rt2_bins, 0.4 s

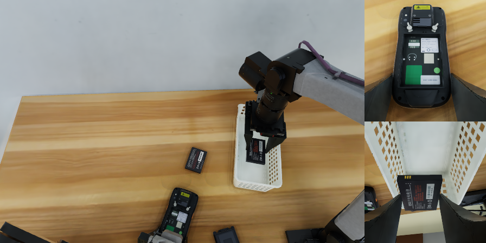R 237 -164 120, -6 -1 -100, -25 -97 2, 49. L 47 74 19, 87 -39 -30, -41 -91 2, 72. Camera -52 85 725, 52 -8 -85, -8 -100 4

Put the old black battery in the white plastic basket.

0 130 121 128 127 128 128 233 128 128 128 128 128 128 167
